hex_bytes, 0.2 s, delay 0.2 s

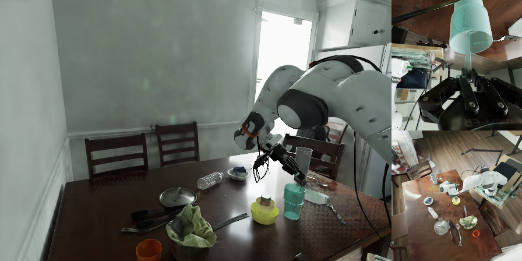R 464 381 853, 67 62 -42, 53 0 85, 17. Camera 580, 1 22 98, 100 -3 0

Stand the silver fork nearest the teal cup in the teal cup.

7FB8027FD7FB7EF7FDF48
